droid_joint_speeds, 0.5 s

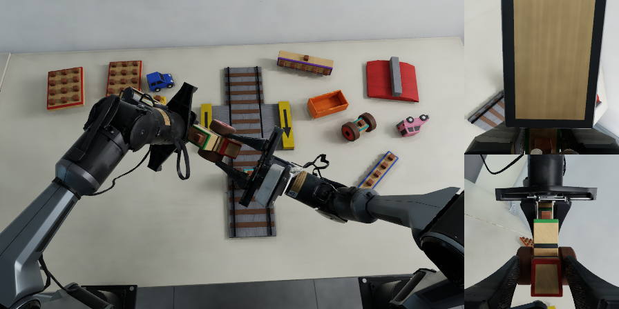R joints 40 100 -32 -24 -70 -20, 271 34 227, 46 88 10, 73 -43 53, 55. L joints -28 84 -72 -5 53 -85, 315 113 241, 44 -28 -85, 72 -45 53, 31. Camera -25 34 827, 43 -1 -90, -3 -100 0

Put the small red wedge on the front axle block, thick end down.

[-0.08, -0.12, 0.19, -0.08, -0.04, 0.01, 0.45, -0.01, 0.00, 0.00, 0.00, 0.00, -0.01, 1.00]
